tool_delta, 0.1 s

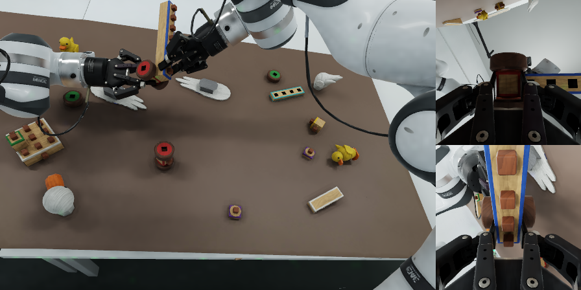R -44 530 549, -75 60 -26, 55 80 24, 32. L -82 562 548, 100 -7 -1, -1 -30 95, 32. Camera 714, 14 84 53, 99 -16 0

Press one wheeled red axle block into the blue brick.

R500500500500500500519 L500500500500500500468
